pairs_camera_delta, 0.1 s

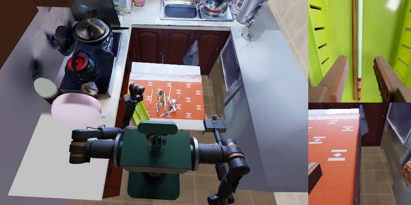R 446 104 1264, 2 -66 75, 100 4 1, 72. L -158 18 1330, -3 46 89, 91 -37 21, 22. Camera 1243, 1 -48 -88

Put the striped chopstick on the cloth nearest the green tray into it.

R: position x=+1 y=+2 z=+1 rotation rx=+0.0 ry=+0.1 rz=+0.0 | L: position x=+15 y=-16 z=-13 rotation rx=+0.6 ry=+0.4 rz=-0.2 grip=-2
